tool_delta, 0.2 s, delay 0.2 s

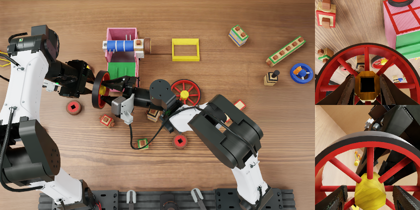R -162 742 295, -98 -1 20, 13 -78 61, 50. L -193 738 302, 52 85 1, 19 -13 97, 27. Camera 905, -1 95 32, 100 1 0

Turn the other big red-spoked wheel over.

R499500500500500500450 L500500500500500500473
